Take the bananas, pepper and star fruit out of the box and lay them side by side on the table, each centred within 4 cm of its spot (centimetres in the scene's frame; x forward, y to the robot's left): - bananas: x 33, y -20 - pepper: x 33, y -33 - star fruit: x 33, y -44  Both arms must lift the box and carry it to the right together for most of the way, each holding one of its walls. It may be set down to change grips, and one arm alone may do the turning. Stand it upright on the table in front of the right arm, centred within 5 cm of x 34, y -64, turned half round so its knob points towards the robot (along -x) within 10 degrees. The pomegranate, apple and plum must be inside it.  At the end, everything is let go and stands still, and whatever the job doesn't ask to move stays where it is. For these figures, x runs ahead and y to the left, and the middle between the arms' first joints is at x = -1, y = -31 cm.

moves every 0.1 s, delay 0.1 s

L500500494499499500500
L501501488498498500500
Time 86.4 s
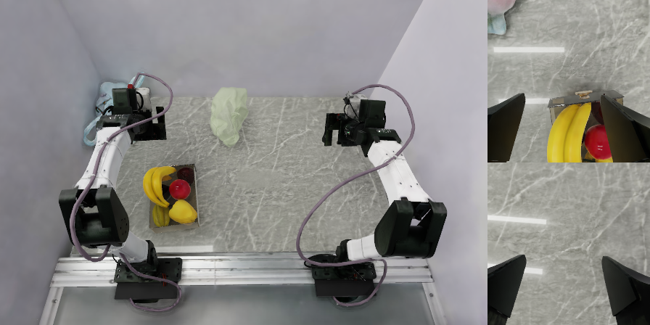C559 R583687391489568572599505511087 L428687391501575566600495504087

L501502471494495501500
L502500456491493501500
L504497437489490502500
L505497424487488502500
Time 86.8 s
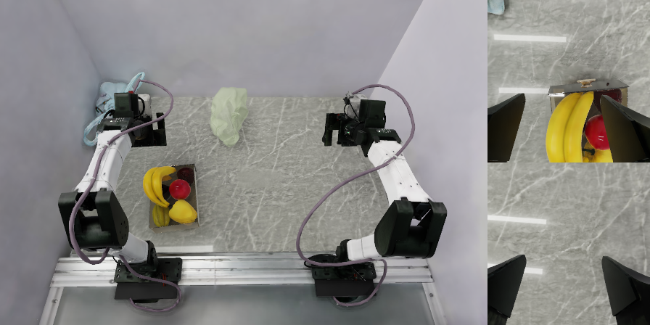C559 R583687391489568572599505511087 L428690383498580560600496508087

L504505424486487501500
L501512429485486501500
L500515447487488501500
L499514461490491501500
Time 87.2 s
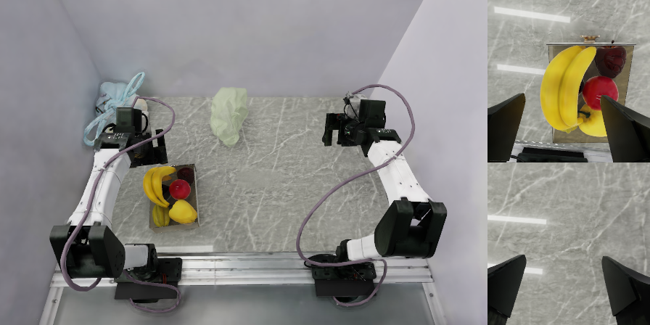C559 R583687391489568572599505511087 L430691363492586550598498518087

L499507477494494500500
L499502487497496500500
L499498493
L499497495
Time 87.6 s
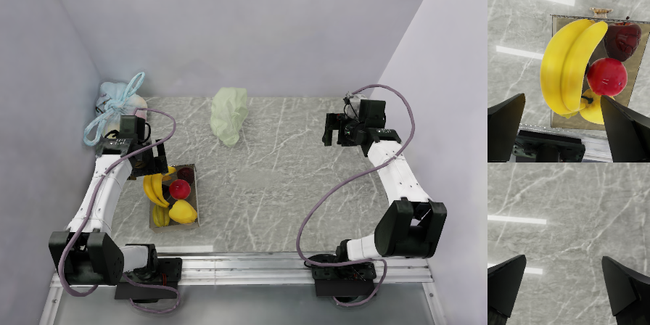C559 R583687391489568572599505511087 L431694357490590543597500523087

L499497496
L499497496
L499497497
L500497498
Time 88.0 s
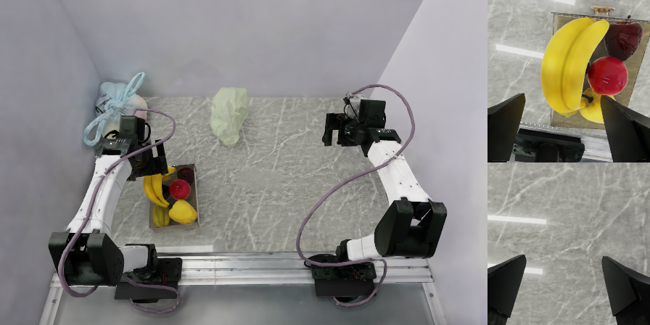C559 R583687391489568572599505511087 L430694356489590543597500524087

hold
hold
hold
hold
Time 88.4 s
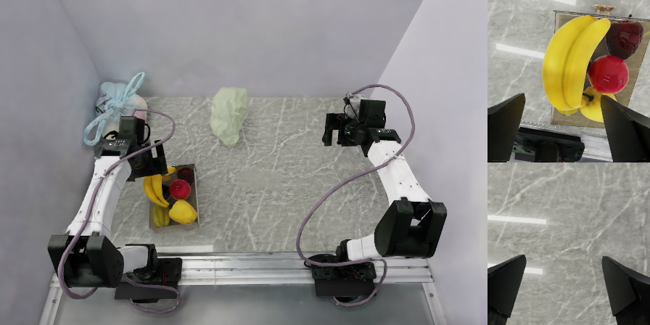C559 R583687391489568572599505511087 L430694355489590543597500525087

hold
L500502503499502501500
L500504504498503502500
L499511508493506506500
L499518512488510509500
L498524514487511510500
L496523514489510509500
L494521511495507507500
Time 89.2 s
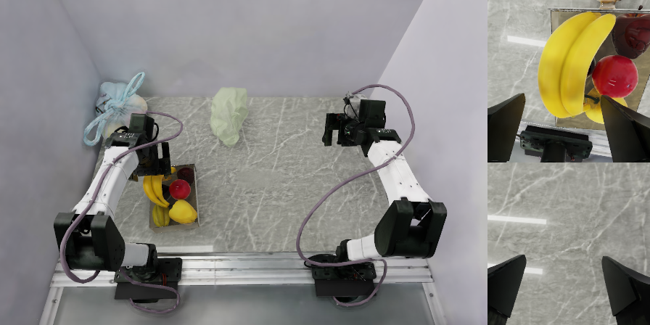C559 R583687391489568572599505511087 L431700357486594533598509517087

L493521510498505505500
L494524509500504503500
L494530505500503502500
L495528504
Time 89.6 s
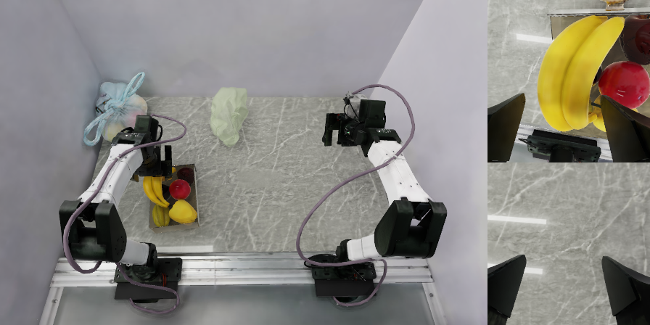C559 R583687391489568572599505511087 L430705358484594530598513513087

L495524506
L496515508
L496510507
L496508505
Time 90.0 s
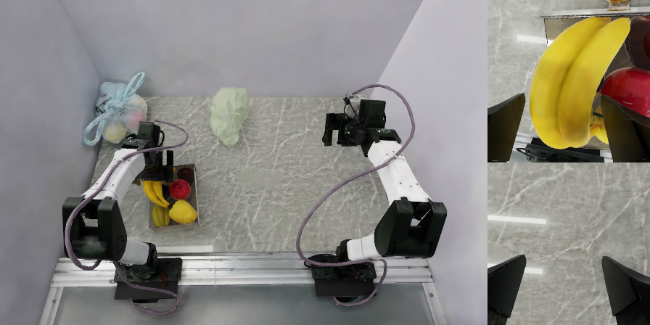C559 R583687391489568572599505511087 L430711358484594531598513511087

L496507503
L496505503
L497503504
L497503503498501501460
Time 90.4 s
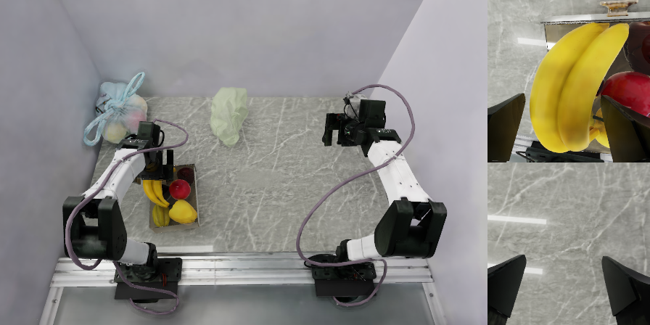C559 R583687391489568572599505511087 L429711359484593532598513511087

L498501503499501501460
L498500503499501500460
L498499503500500500460
L498499503500500500460
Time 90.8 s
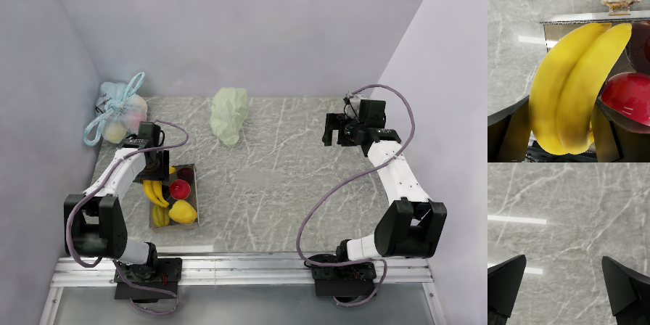C559 R583687391489568572599505511087 L429712359484594531598514511060

L498499503500500500460
L498499503
L499499503
L499499503
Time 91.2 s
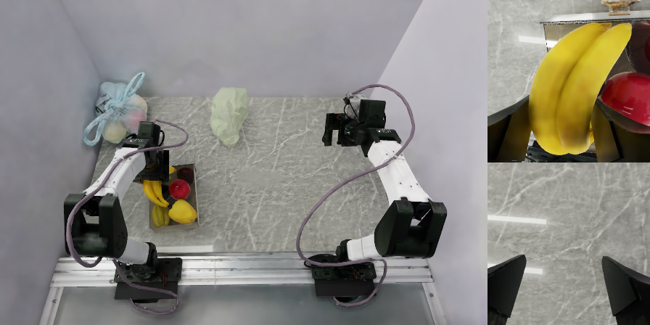C559 R583687391489568572599505511087 L429712359483594531598514511060

L500499502
hold
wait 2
L501494501
L501489501
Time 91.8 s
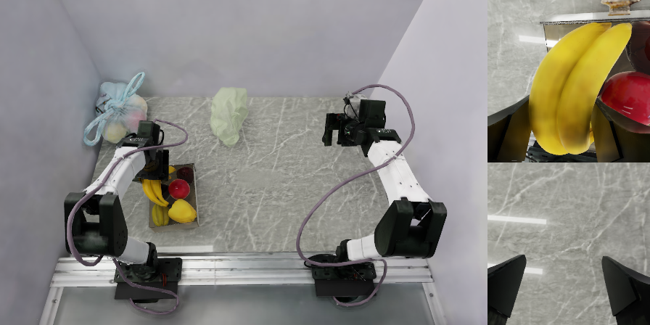C559 R583687391489568572599505511087 L429712360483594530598514510060

L502472501
L503458501
L509446501501499500490
L515443498500497500490
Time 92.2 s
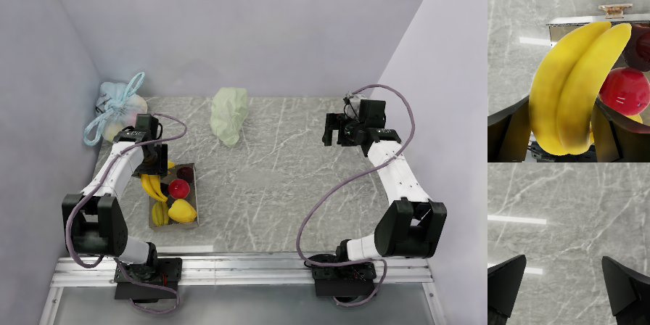C559 R583687391489568572599505511087 L429704362484593533598514511060

L531460494500492500490
L545479493500487500490
L561500495502479500490
L569508500505473500490
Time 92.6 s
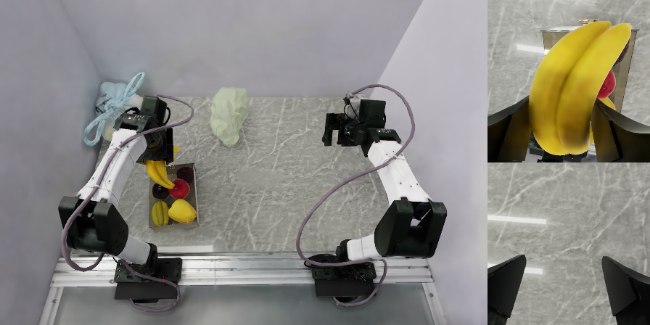C559 R583687391489568572599505511087 L439690365483591537598512515060

L572509507510467501490
L572508512513464502490
L559517512515466503490
L546526510515469503490
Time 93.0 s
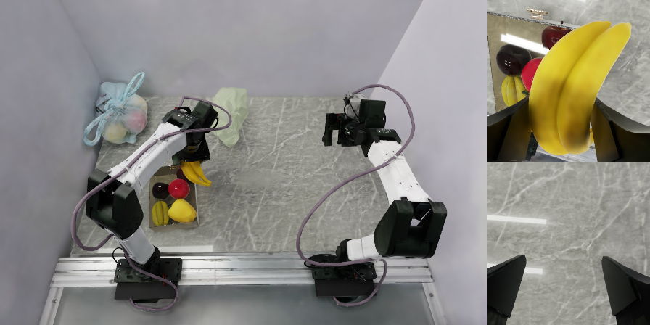C559 R583687391489568572599505511087 L465694369475590537593512535060

L525539504513475504490
L515545505513481504490
L508549505513486504490
L506552504511490505490
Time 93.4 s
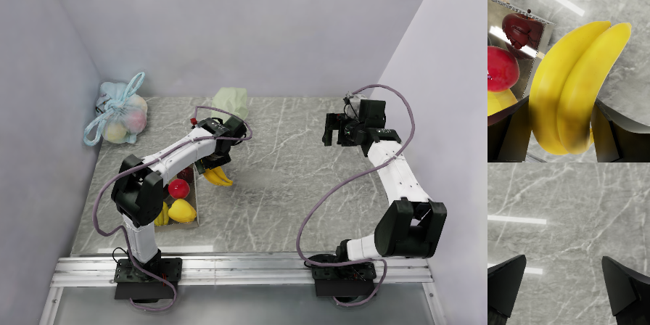C559 R583687391489568572599505511087 L475706370465585538584510554060

L505543504510493504490
L504533504509495503490
L500523503507497502490
L498517501506498502490
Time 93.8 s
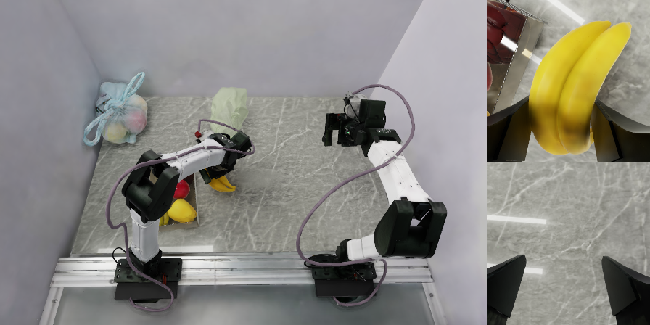C559 R583687391489568572599505511087 L477720371461583541580509560060

L496512499504499503490
L495510496502499504490
L494508494501499504490
L493507492500499505490
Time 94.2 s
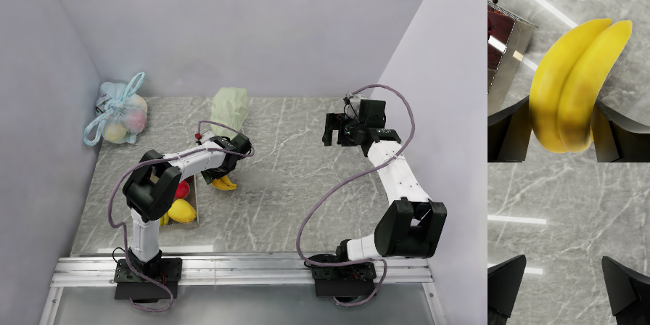C559 R583687391489568572599505511087 L478722373462581544579504561060

L493504491499500505528
L493501491499500505528
L493501491499500505527
L493500493499500504500
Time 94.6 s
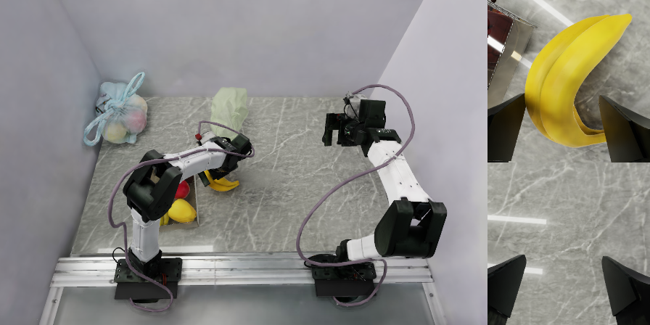C559 R583687391489568572599505511087 L479722373462581544579504561085

L494501493499500504500
L494501493499500504500
L494501493499500504500
L494501493499500504500
L494501493499500504500
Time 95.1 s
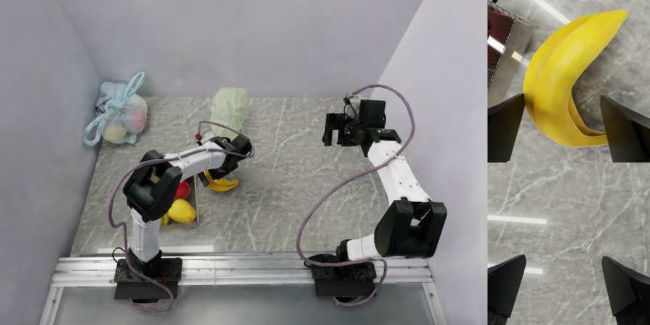C559 R583687391489568572599505511087 L478722373461581544579504561086

L495500495499500503500
L496500497
L498499499
hold
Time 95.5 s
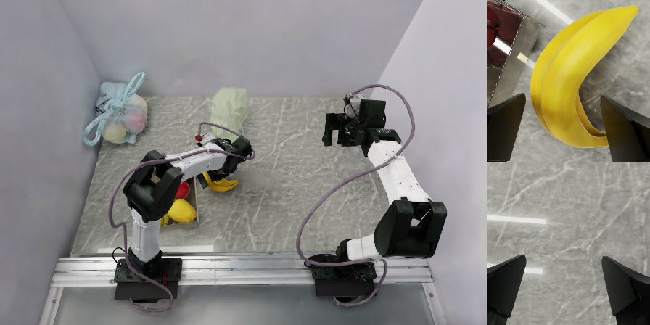C559 R583687391489568572599505511087 L477722371459580543579508561086

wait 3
L502493499
L504487497
L510469492
L516452489
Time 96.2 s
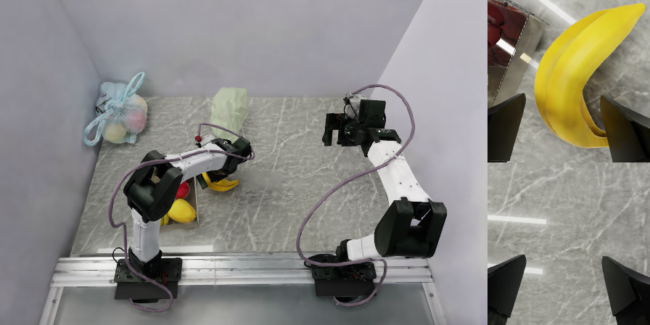C559 R583687391489568572599505511087 L476722370457580542579510561086

L512439484502498496500
L501436477500496495500
L471448464496491492500
L452459456492487489500
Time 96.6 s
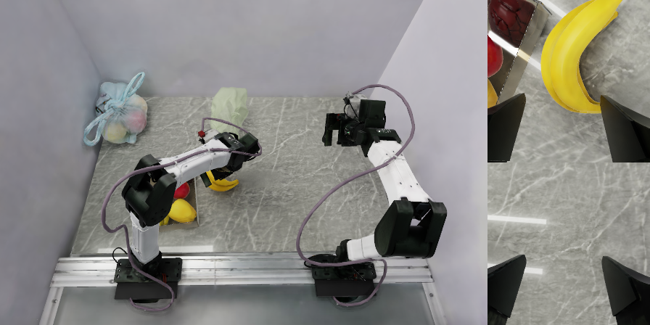C559 R583687391489568572599505511087 L480709366458580543579508561086

L438474447488485484500
L431484443486484483500
L442497448486486483500
L456506454488490484500
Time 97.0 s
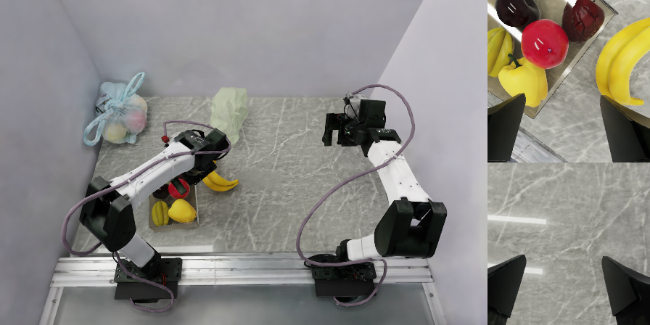C559 R583687391489568572599505511087 L460699352462587532568503573086

L475511467490495487500
L487513476492499489500
L499507489495501491500
L505504495497503493500
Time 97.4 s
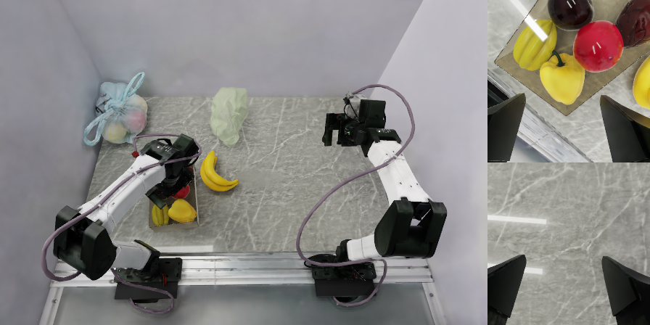C559 R583687391489568572599505511087 L448701342467592521560504580086

L508501500499503494500
L508500501499502494500
L507500501500502495500
L506500501500502495500
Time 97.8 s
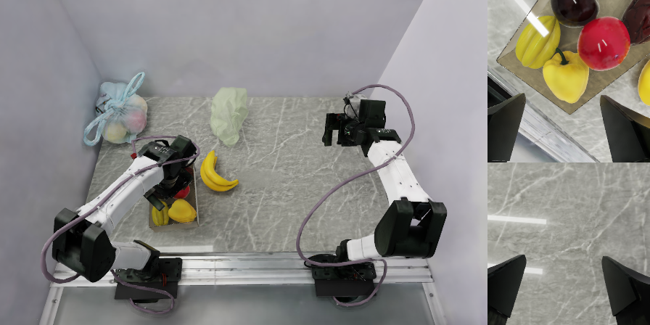C559 R583687391489568572599505511087 L448702341469593519561504579086

L505500502500501496500
L503500501500501497500
L502500501
hold
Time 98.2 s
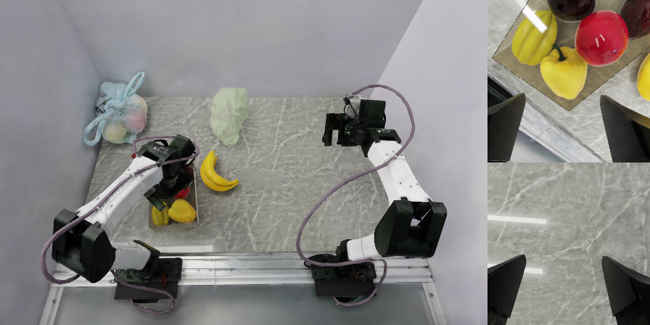C559 R583687391489568572599505511087 L449702341473594519562502578086

hold
hold
hold
L499505499500501500500
L499511499500503500500
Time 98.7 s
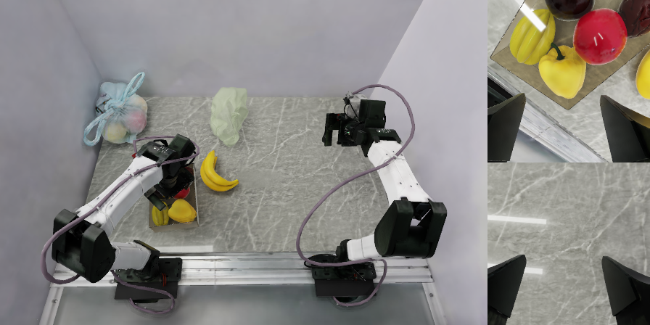C559 R583687391489568572599505511087 L450702341473594519563502578086

L499523498500506500500
L500531499501509500500
L501533501501508500500
L503531505502507499500
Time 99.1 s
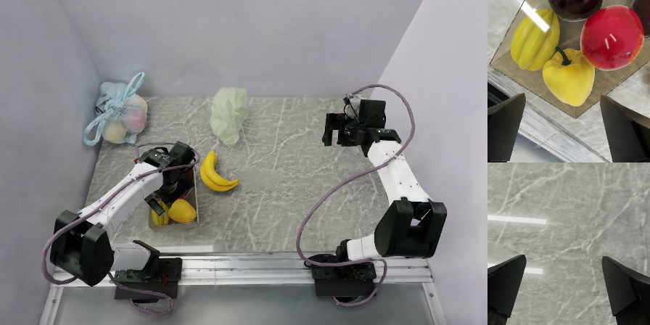C559 R583687391489568572599505511087 L449710338473595518567504574086

L504528508503504498500
L505528508503503498500
L504526507502501499500
L504523507
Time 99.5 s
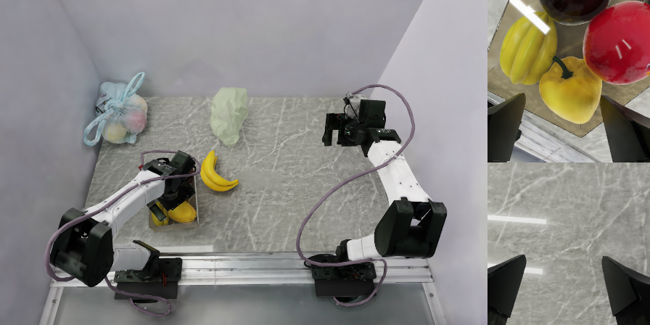C559 R583687391489568572599505511087 L448718338475595520570503572086

L504516507
L503510506
L502503504
L501500502
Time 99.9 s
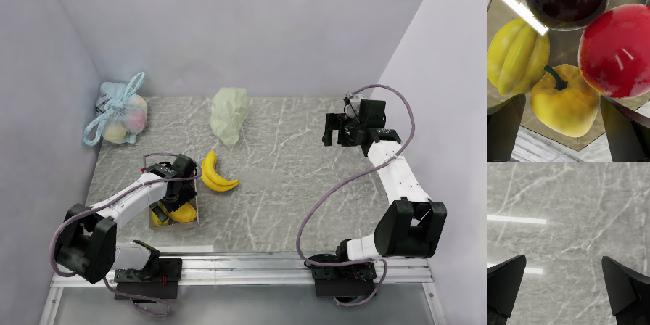C559 R583687391489568572599505511087 L449722339476594522570501571086

L501500501499501501460
L500500501499500501460
L500500500499500501460
L500500501499500501460
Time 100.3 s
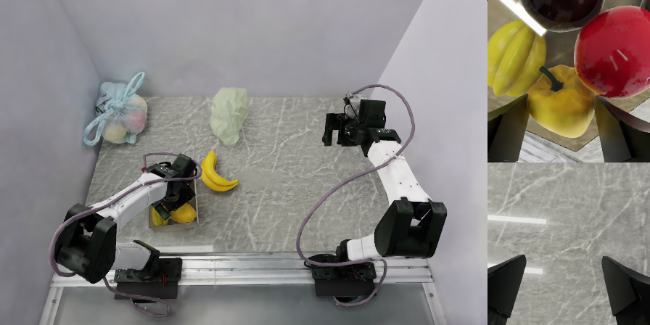C559 R583687391489568572599505511087 L449722340476594523570501571072

L500500501499500501460
L501500501499500501460
hold
hold
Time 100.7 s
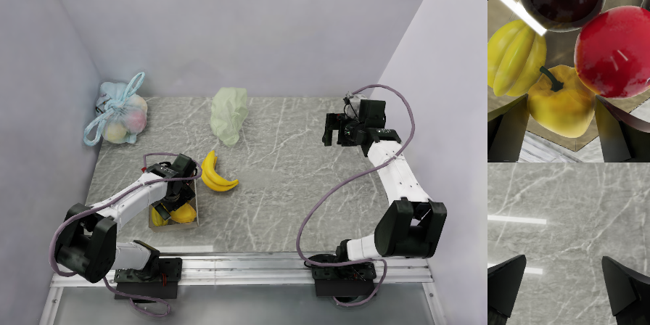C559 R583687391489568572599505511087 L449722339476594522570501571071

hold
hold
hold
hold
